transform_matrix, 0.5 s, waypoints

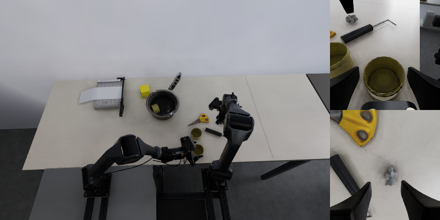R 329 -407 65, 2 -8 -100, 71 -71 7, 49. L 154 -231 38, 25 -83 -50, -96 -29 0, 79. Camera -191 -31 1031, 53 -3 -85, -5 -100 0
right matrix: 0.708 0.706 0.021 0.329 0.705 -0.705 -0.076 -0.407 -0.039 0.069 -0.997 0.065; gripper: 0.049
left matrix: 0.143 -0.956 0.254 0.154 -0.479 -0.292 -0.828 -0.231 0.866 -0.003 -0.500 0.038; gripper: 0.079

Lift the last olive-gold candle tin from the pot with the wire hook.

right matrix: 0.501 0.862 -0.077 0.278 0.844 -0.506 -0.178 -0.352 -0.193 0.024 -0.981 0.070; gripper: 0.057
left matrix: 0.207 -0.904 0.374 0.155 -0.482 -0.426 -0.765 -0.158 0.851 -0.022 -0.524 0.082; gripper: 0.080
